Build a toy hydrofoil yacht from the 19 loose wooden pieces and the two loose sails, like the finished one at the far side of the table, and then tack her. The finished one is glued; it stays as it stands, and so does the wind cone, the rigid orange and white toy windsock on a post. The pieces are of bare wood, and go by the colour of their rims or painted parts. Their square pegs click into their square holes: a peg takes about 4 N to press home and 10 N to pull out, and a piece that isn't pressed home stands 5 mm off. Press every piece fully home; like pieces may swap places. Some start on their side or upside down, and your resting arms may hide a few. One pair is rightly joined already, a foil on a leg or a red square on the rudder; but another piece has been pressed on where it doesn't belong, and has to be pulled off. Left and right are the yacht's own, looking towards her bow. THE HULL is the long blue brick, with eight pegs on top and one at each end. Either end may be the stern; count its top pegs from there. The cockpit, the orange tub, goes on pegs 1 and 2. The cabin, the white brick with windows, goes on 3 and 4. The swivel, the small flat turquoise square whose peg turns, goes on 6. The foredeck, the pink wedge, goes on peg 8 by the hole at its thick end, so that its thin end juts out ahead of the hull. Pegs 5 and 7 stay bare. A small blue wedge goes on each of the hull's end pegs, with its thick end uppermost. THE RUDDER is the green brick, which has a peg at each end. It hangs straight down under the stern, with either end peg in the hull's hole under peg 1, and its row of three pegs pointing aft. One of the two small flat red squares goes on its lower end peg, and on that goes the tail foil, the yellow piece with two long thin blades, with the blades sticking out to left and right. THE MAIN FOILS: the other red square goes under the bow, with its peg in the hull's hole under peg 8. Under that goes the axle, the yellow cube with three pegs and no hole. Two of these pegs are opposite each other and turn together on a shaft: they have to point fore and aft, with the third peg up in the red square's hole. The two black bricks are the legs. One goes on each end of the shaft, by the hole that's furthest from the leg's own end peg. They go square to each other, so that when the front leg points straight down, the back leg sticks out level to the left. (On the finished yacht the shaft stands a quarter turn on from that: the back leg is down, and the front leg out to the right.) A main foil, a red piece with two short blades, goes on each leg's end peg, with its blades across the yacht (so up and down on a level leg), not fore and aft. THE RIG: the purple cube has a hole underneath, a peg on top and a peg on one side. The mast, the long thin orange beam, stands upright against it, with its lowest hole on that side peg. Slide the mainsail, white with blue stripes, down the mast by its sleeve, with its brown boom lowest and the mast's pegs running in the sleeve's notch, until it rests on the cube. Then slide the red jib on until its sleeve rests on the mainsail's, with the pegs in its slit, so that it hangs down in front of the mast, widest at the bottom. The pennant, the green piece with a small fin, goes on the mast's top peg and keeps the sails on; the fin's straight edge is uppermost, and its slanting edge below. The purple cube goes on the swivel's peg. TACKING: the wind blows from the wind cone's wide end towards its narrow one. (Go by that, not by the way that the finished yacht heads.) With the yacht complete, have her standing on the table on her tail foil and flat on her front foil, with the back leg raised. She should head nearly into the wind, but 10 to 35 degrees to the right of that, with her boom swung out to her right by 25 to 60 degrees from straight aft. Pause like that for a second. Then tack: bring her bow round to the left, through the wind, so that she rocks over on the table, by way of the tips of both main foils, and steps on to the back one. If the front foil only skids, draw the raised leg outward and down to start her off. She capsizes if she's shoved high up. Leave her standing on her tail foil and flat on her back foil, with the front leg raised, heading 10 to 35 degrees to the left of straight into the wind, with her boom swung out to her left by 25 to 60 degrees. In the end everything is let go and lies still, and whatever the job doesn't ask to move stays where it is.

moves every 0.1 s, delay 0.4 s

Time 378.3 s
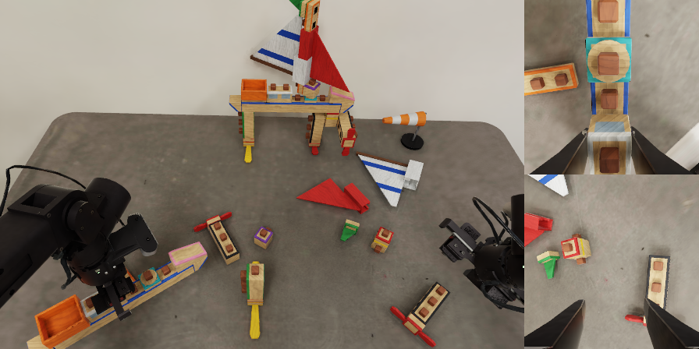C550 R587636320499588548568535436044 L442651311498600499551500414031

L503509490501521496490
L504508492501519496490
L504508492501517496490
L505509493501515496490
L505510495501512496490
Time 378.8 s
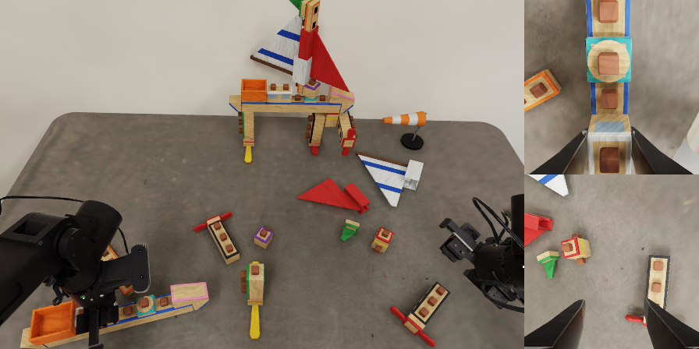C550 R587636320499588548568535436044 L439657305498600500520500402031

L506506498501508496490
L507504500501504496490
L507504501501502496490
L507505500501501496490
L507505500501501496490
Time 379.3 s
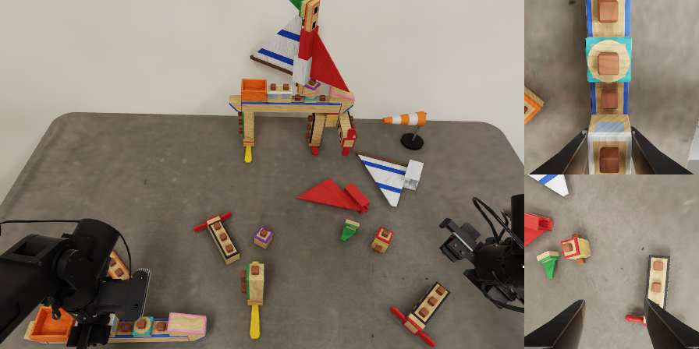C550 R587636320499588548568535436044 L438663302498600500500500400031

L507503500501501496490
L508502501501501496490
L508503501501500496490
L507502501501500496490
L507500500500500497490
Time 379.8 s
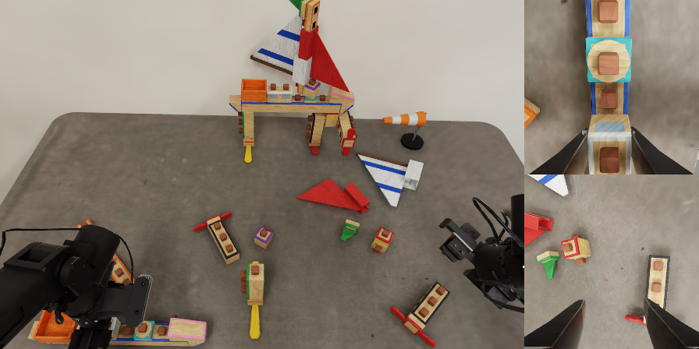C550 R587636320499588548568535436044 L438666302498600501498501400031

L506499500500500497490
L506499500500500497490
L506499500500500497490
L506499500500500497490
L506499500500500497490
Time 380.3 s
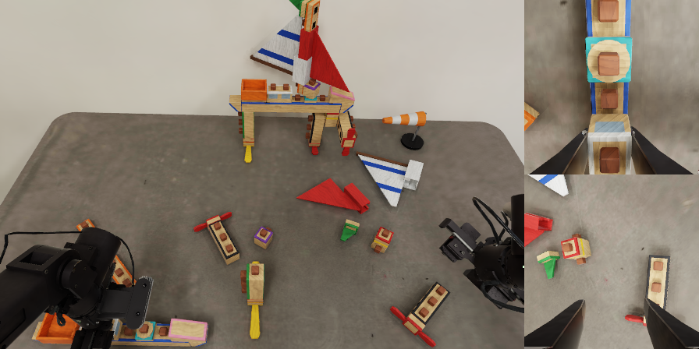C550 R587636320499588548568535436044 L438667302499600501498501400031

L506499500500500497490
L505499500500500497490
L505499500
L504499500
L502499500
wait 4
L500500500500501500515
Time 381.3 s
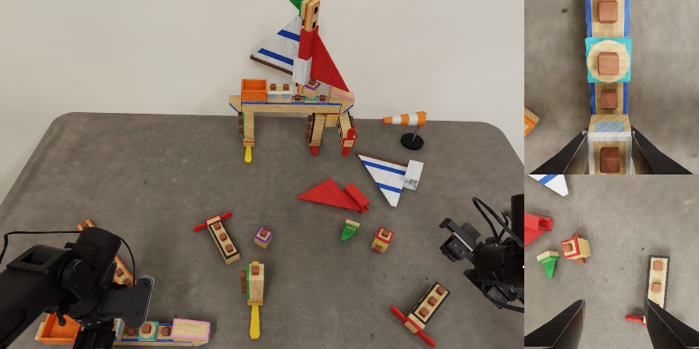C550 R587636320499588548568535436044 L439667302501600501499501400031

L500500500500501500515
L499500500500500501514
L496501500
L495501500
L496501500
L497500499
R495498504500496499500 L498490499
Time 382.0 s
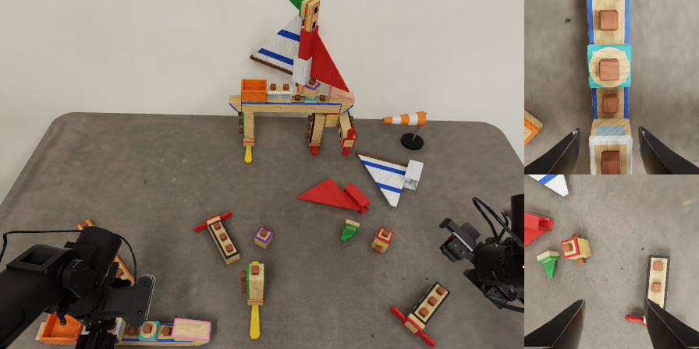C550 R587636320499588548568535436044 L440666302503600501498501400046

R491496507499492498500 L498481499
R483494512499487497500 L493476502500498499500
R478493515498484497500 L488476503
R473493516498481496500 L479481508501497497500
R471493516498480496500 L473487511502497496500
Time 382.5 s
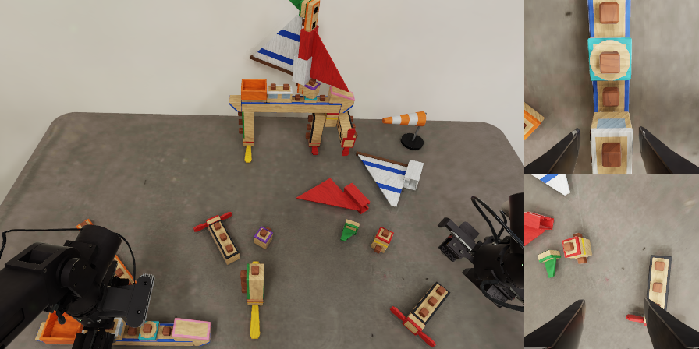C550 R585635322498588547571535439044 L440663303502600502498502400046

R480496510499486497500 L480494508501499497500
R482497508499487497500 L481493508503500497500
R478497509499486497500 L475490509504498497500
R477497510499486497500 L474490510505497498500
R478498508499487497500 L474489509505498498500
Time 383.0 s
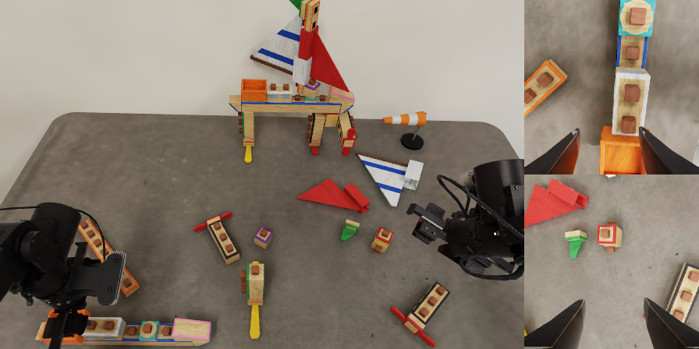C550 R575632329491589544586529459044 L429655308503600505506505400046

R477498508499486497500 L472486509506498498500
R476498508499486497500 L468484509506497499500
R485499505499491498500 L482491505504499499500
R484500504499490498500 L485487506504499500500
R479500505499488498500 L482479509506497500500
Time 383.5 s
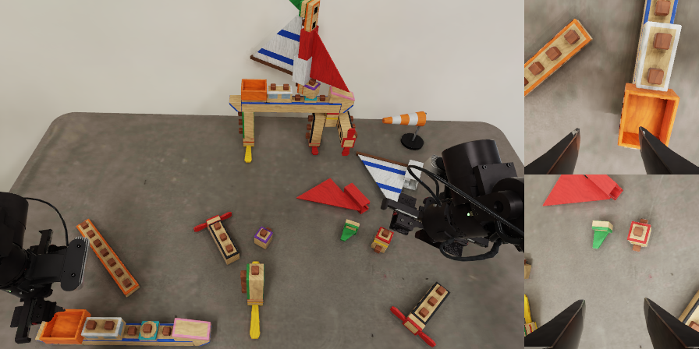C550 R565631333485590540594525477044 L416649312505599514513513402046

R473500506500485497500 L476474512507495502500
R472500504500485497500 L485471513507495501500
R471500504499485497500 L493468515507495501500
R472501504499486497500 L498467516507495501500
R471502502499485497500 L504467516507494500500
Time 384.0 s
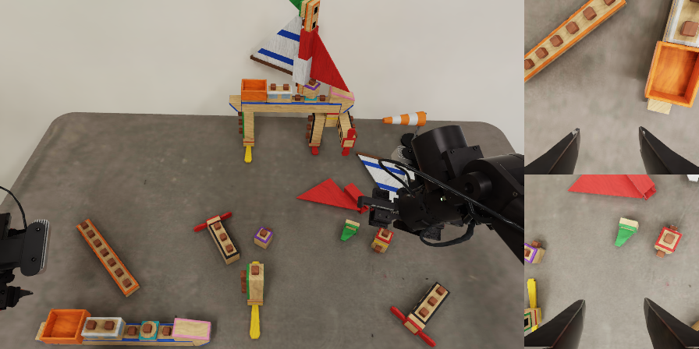C550 R554630337481591536598521497044 L404639317501597524519523405046

R471503501500485497500 L510468515506494499500
R471503501500485497500 L511469514506494499500
R468503500500484497500 L514470513506494499500
R465504498500483497500 L517470512506495499500
R471504497499486497500 L514478508504496498500
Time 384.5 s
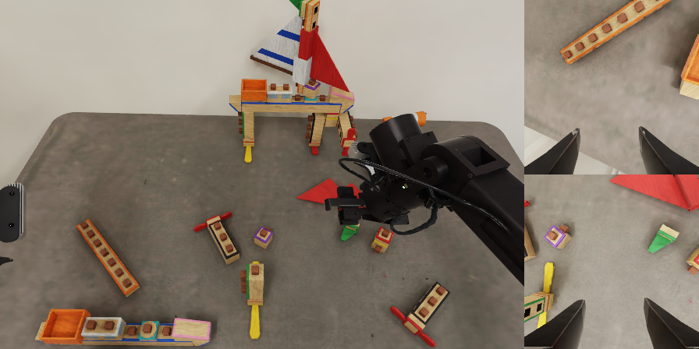C550 R540630339477592531596517520044 L404623325497594535525535410046

R471505496499486497500 L513481506503496498500
R467506495500484497500 L514480506504496498500
R471506494500486498500 L512484505504496498500
R471507493500486497500 L511486503503496498500
R467507492500484497500 L511486503503497498500
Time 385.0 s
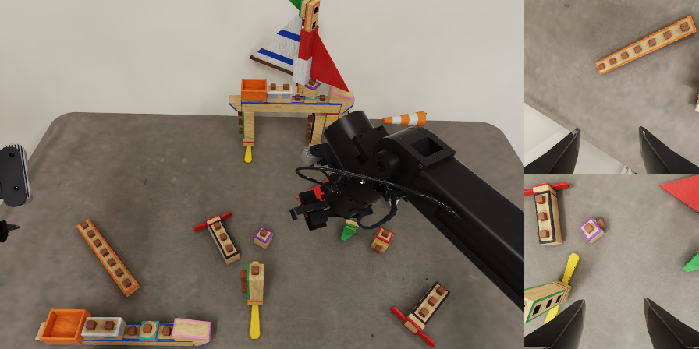C550 R528631339474593526591514540044 L410611329496590543531542414046

R470508491500485497500 L509488503503498498500
R471509490500486497500 L504494502
R469509489500485498500 L501499501
R470510488500486498500
R471512486500486497500
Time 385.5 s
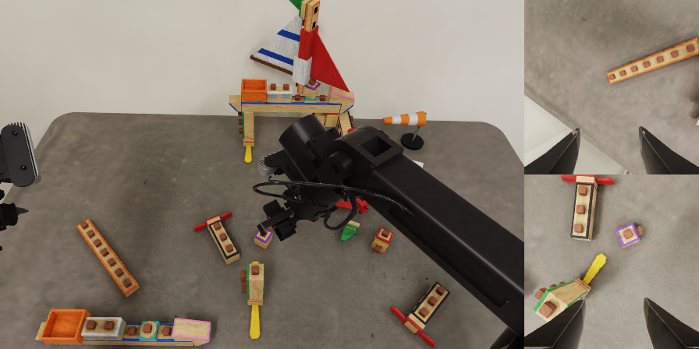C550 R513633336473594521579509561044 L416604331497588548535546418046

R469512485500485497500
R471512485500485498500
R472514484500485498500
R470515482500485498500
R469515481500485498500
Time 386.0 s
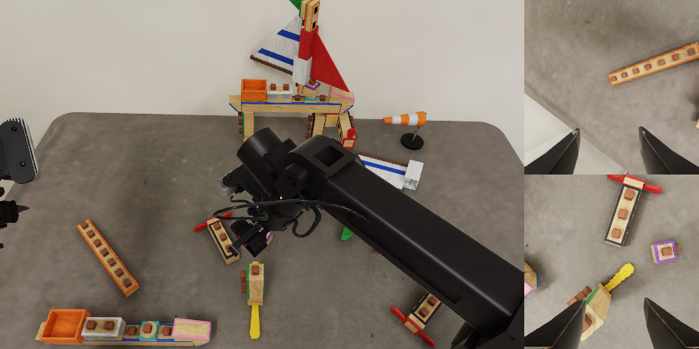C550 R499637331472595516564506577044 L416603331497588548536546418046

R471516480500485498500
R472517479500485498500
R472518478500486498500
R472519477500486499500
R472519476500485499500
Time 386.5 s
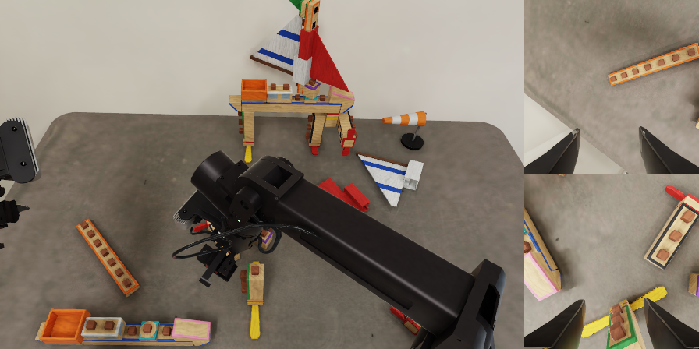C550 R486642324472595511545503589044 L416604331497588548536545418046

R474519477500486499500
R474520475500486499500
R476519476500487499500
R480517480500489499500
R485515483500491499500
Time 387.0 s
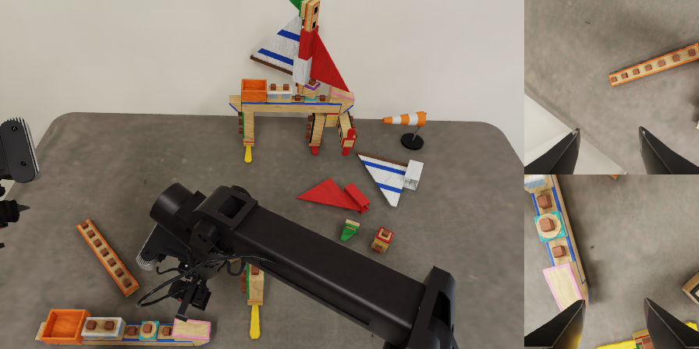C550 R473650314473596506523501597044 L416604331497588548536546419046

R488514486500493500500
R488513487500493500500
R490512488499494499500
R493510492499496499500
R496510494
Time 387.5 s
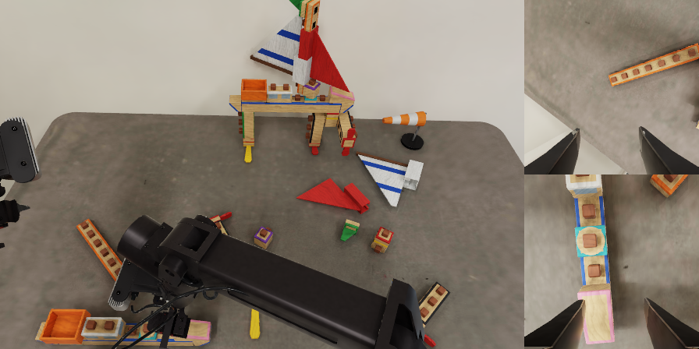C550 R465656306474596503508499600044 L416604331497588548536546419046

R496510495
R496512495
R495512495
R495513495499499499500
R496512495
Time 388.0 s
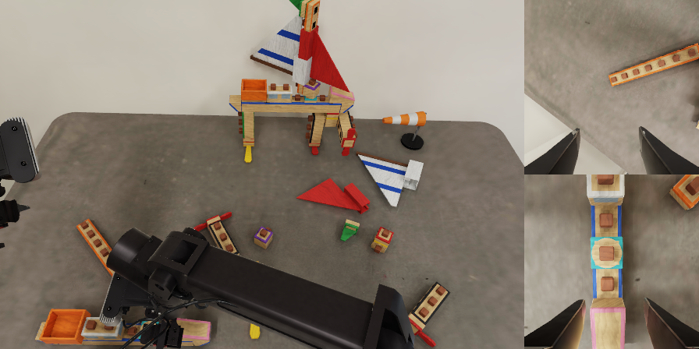C550 R463659303474596502503499600044 L416604331497588548536546419046

R497509496
R498506498
R499505498
R499505498
R499505498
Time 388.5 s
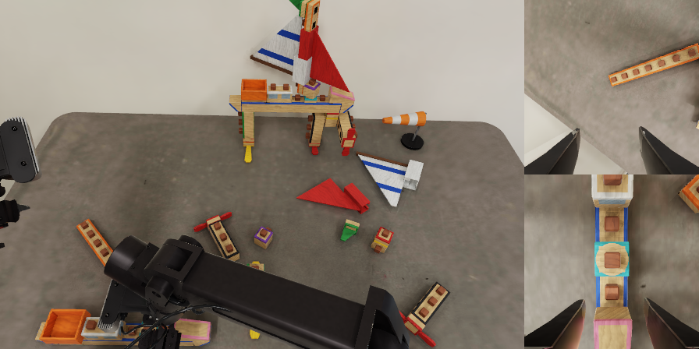C550 R461662302474597502502499600044 L416604331497588548536546419046

R499504498
R499502498
hold
hold
hold
hold
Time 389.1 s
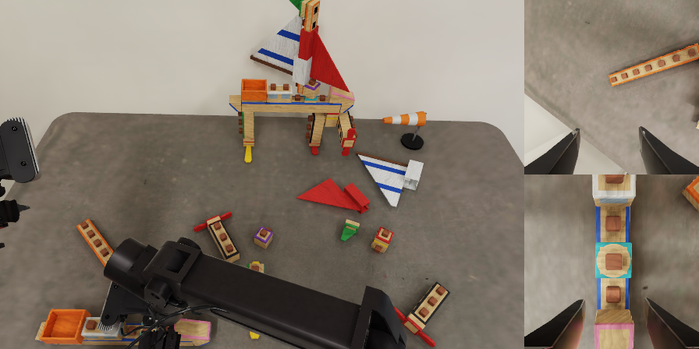C550 R461663302475597501502499600044 L416604331497588548536546419046

R497507500
R495514500
R494520500500499500500
R494519499
R495515500
R496512500
R497511500
R498510500
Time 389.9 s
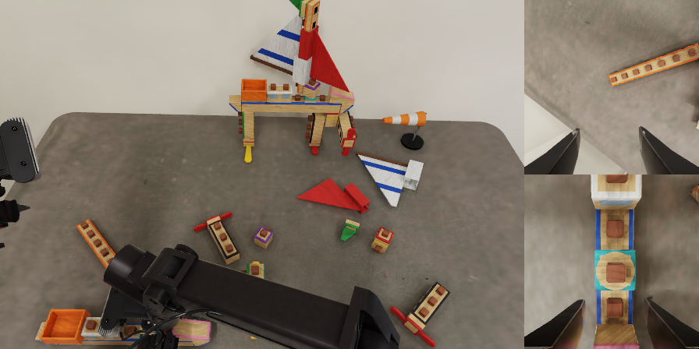C550 R459669302475597501502500600044 L416604331497588548536546419046

R498508500
R498508499
R498508499
R498508500
R500505500500500500460
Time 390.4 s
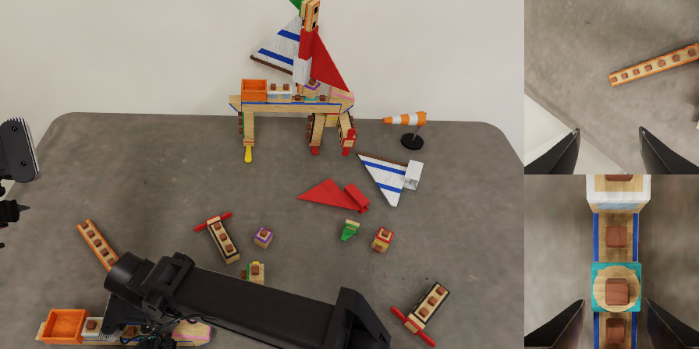C550 R458674302474597501501499600044 L416604331497588548536546419046

R501502500500500500460
R501500500500500500468
R501500500499500500469
R501500500499500500469
hold
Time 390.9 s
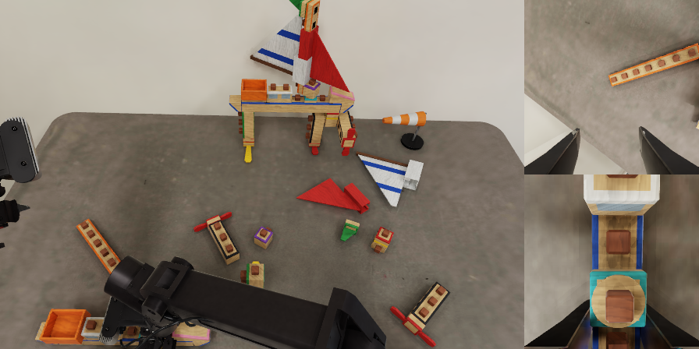C550 R457676302474597501501499600031 L416604331497588548536546419046

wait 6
R501489500
R501478500
R503468509501503502490
R502462519503506505490
R502463523503508505490
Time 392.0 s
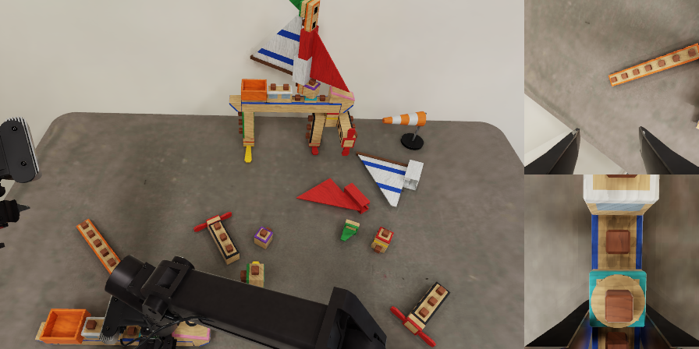C550 R457676302475597500501501600031 L416604331497588548536546419046

R503462525504509506490
R506463524504510506490
R508461526504511506490
R503469521504508505490
R505471520504508505490
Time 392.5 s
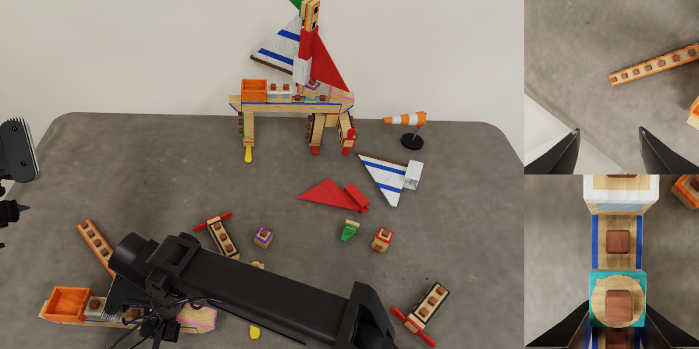C550 R461663308473596502510501599031 L416604331497588548536546419046

R509469521504509505490
R511465525504510506490
R513463528505512506490
R514465527505512506490
R513469523505511505490
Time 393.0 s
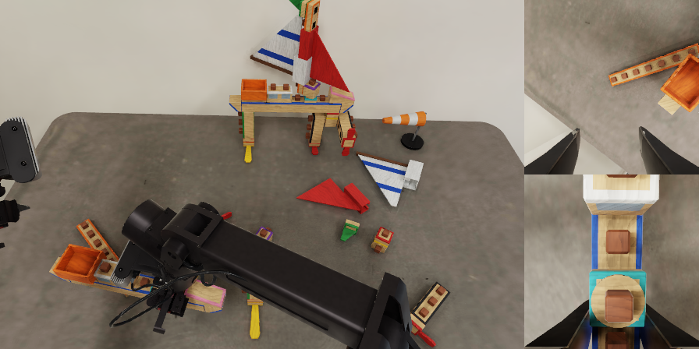C550 R467652317470595507524500597031 L416604331497588548536546419046

R514469525505511505490 L508502504501499500500
R517469526504512505490 L515504507503499501500
R517471525504512505490 L515503508503499501500
R520473526505513505490 L519503511506498500500
R521474526505514505490 L525505514507497500500
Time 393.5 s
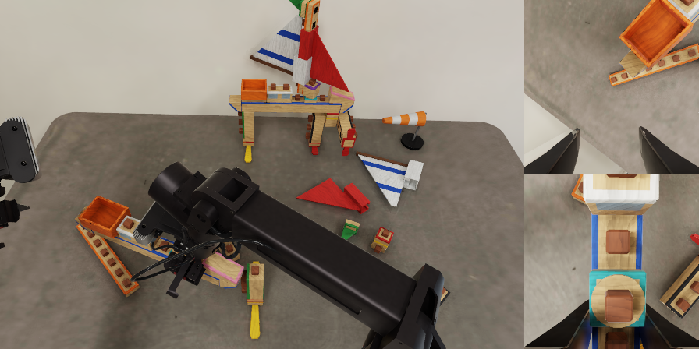C550 R474642325468594514538499592031 L417604332497588548536546419046

R522475527504514505490 L527504514508497499500
R523476528504515504490 L527504516508496498500
R524477526504515504490 L529505518509496497500
R526477526505515504490 L531505519510497497500
R517481519505511503490 L519502514507497498500
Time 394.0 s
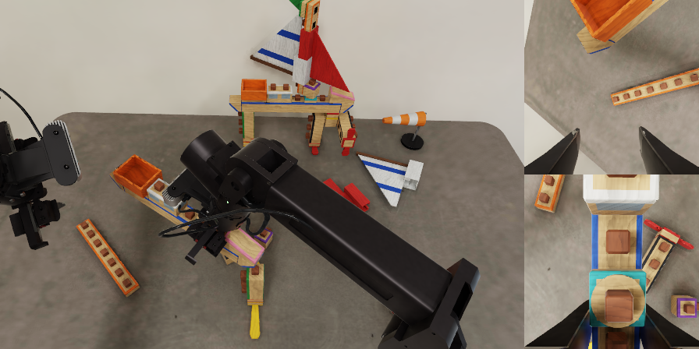C550 R485634335468592521556500583031 L430607336498584554536551422046

R517482518505511503490 L520500513507497497500
R520481518504512503490 L526503513508497495500
R528478524505515504490 L534505515509498494500
R519481519505511503490 L521501512507497496500
R518481517505511503490 L521501513507497495500
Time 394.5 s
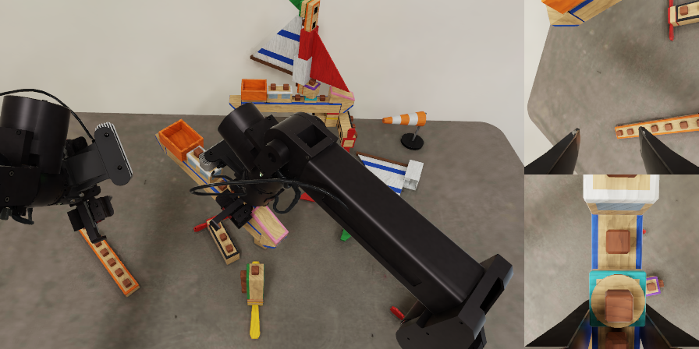C550 R496629343471592527570502571031 L442610342501578562540557428046

R521481517505512504490 L526504514508497494500
R529480520505515504490 L534505516508498493500
R521481517506511503490 L521501512507497495500
R520482516506511502490 L521501512507497495500
R523481516506512503490 L527504513507498494500
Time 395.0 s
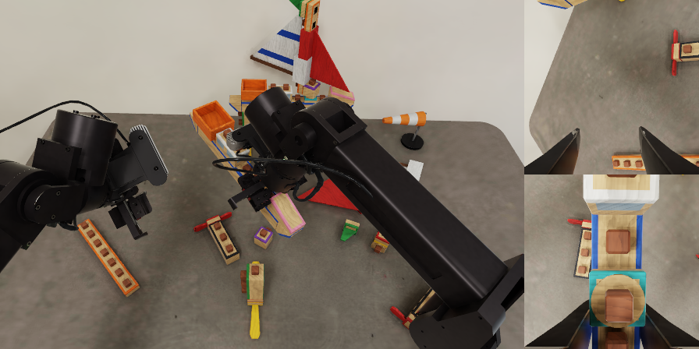C550 R508625349474591531583505556031 L459615347508571569546559434046

R531478518506515503490 L535507515507499492500
R522481515506511502490 L522502511506498494500
R522482513506511502490 L521502511506497494500
R525481512505512503490 L526504511506497493500
R532478515506515503490 L534509512506499492500
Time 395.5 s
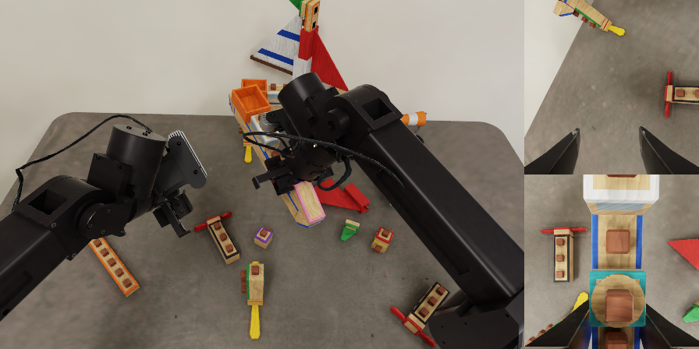C550 R519621354477590536591506542031 L471618351514566574550559437046

R523481513506511501490 L522504509505498494500
R522482511506511501490 L522503508506498493500
R526482510506513502490 L527505508506498492500
R534481512506516502490 L535510508506499491500
R524482511507511501490 L523505507504498493500
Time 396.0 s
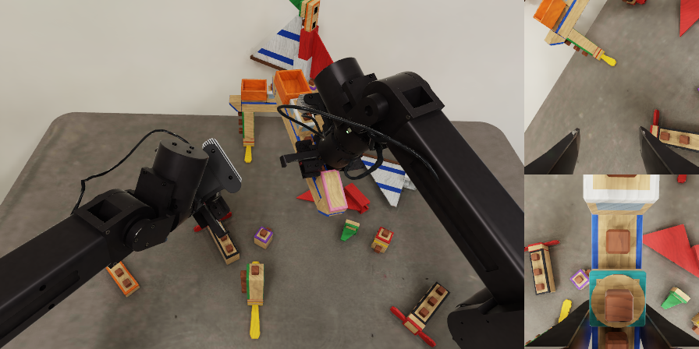C550 R530617357482590540596508525031 L484623354520560577556558440046

R523486510506511501490 L522504505505498493500
R526488510505512501490 L527506503505498491500
R534487513506516501490 L535511501505499490500
R524488510506512500490 L523506502504498492500
R522495511505511499490 L521504501504498492500
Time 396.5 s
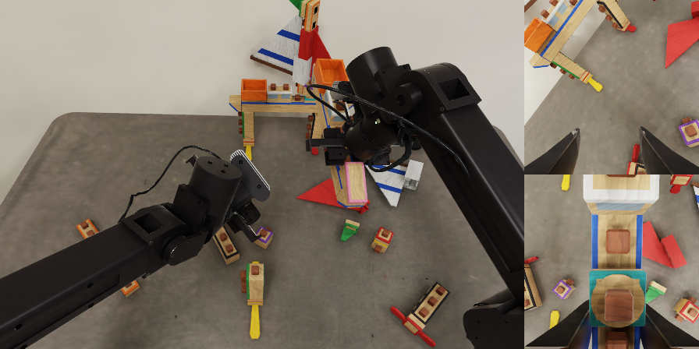C550 R542614359487589543599511508031 L498628355527553580563554443046

R524502514504512499490 L525507498504498490500
R531507516503515499490 L533512495504499489500
R523500514504511499490 L522507497503499492500
R520505513503510498490 L520505497504498491500
R520514514502510498490 L524507494504498489500
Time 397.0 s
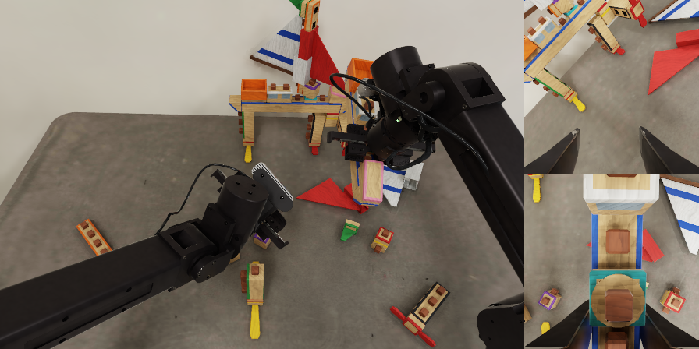C550 R552616360493590543599512492031 L510633354534547582568548444046

R525523515500512497490 L532513490503499488500
R519512514502509497490 L521507494502499491500
R518512512503508497490 L519506494502498491500
R519517511502508497490 L522508492502499489500
R524524511500510496490 L529514486502500488500
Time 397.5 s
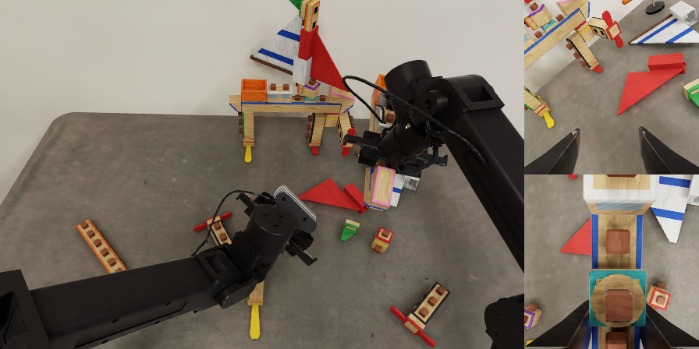C550 R561626363499593537596511475031 L524640349542540582572540444046

R517513511502508496490 L519508491502499491500
R516512510502507496490 L518507493501499490500
R517515508502507496490 L522510492501499488500
R522521507500509496490 L528516488501500487500
R517512508501507496490 L520508491501499490500
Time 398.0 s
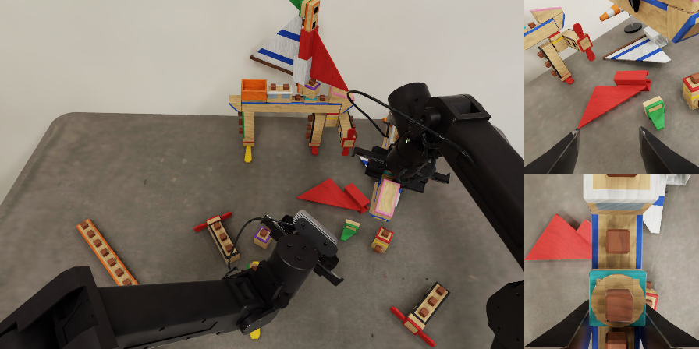C550 R568638364504595530593508464031 L535646342549533581576530442046

R516510507502506496490 L519506495501499490500
R517513506503506496490 L523510496500499488500
R518515504501507495490 L523516494500500489500
R517513505502506495490 L523517494500500489500
R515512506503505495490 L522513498500500489500
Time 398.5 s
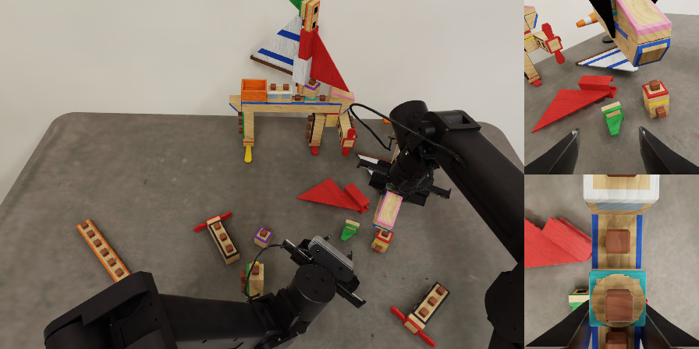C550 R573648363506597525590506456031 L545652337555526579578518440046

R514510506502505495490 L517513500500499492500
R511505508503503495490 L513510504500499494500
R509503508504502496490 L510508507500499495500
R508502508504502496490 L509508507500499497500
R507501508504502496490 L507508506500499498500
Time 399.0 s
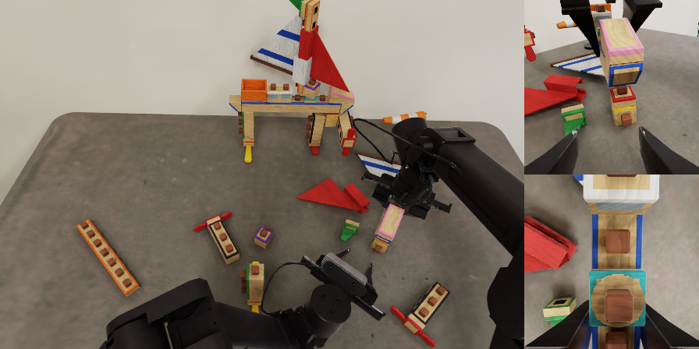C550 R578658361508598520586503450031 L556661334560519577578506438046

R506498508505501496490 L504505505
R506497507504501496490 L502505505500499498500
R506494508504501496490 L502505505
R506492508504501496490 L502506506
R506492508504501496490 L503506506
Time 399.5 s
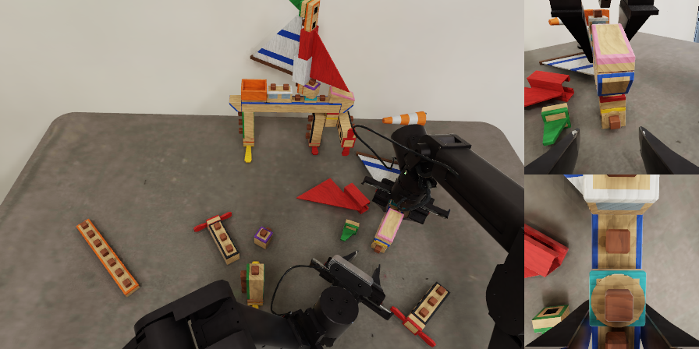C550 R578661361509598519586502449031 L561665336561517577578502437046

R506493507504501496490 L502505506500499498500
R506495506503501496490 L500504504
R504496504502500497490 L499502504
R502497502 L499500503
L499501503
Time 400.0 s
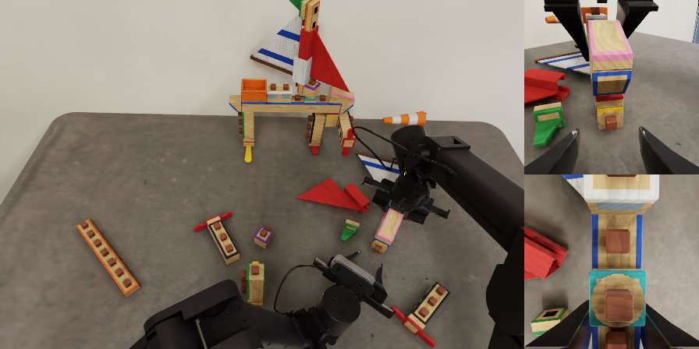C550 R579661362510597521586502448031 L563667337562517577578501437046

L498501502
L498501502
L498501502
L498501502
hold
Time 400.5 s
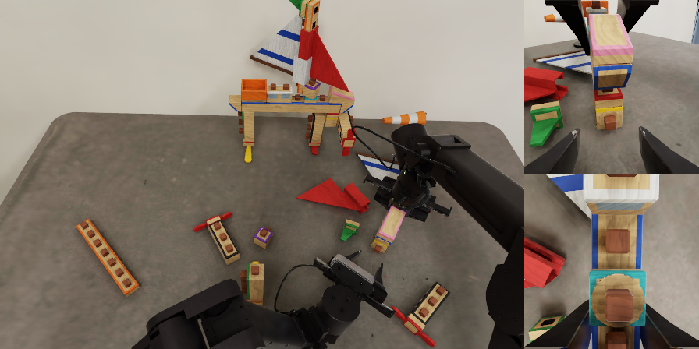C550 R580660363513597522585500448031 L563667337562516576577500437046

hold
hold
hold
R500502500501501500490
R500504500
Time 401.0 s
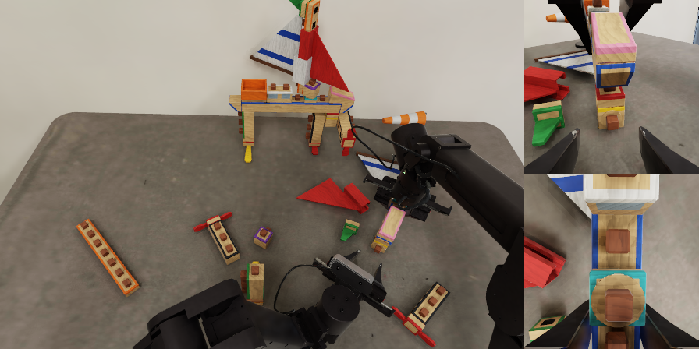C550 R580660363513597522586500448031 L563667338562516577578500437046

R500505500
R500505500
R500505500
R500505500
R500509498499501500490
R500513496497501500490
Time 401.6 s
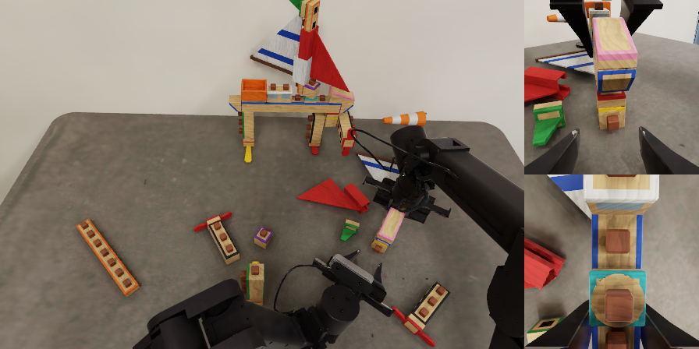C550 R580662363513596523586501448031 L563667338562516577578500438046

R501513494498502499490
R502514492499504498490
R501514493498503498490
R500515493497502499490
R500515493493502500490
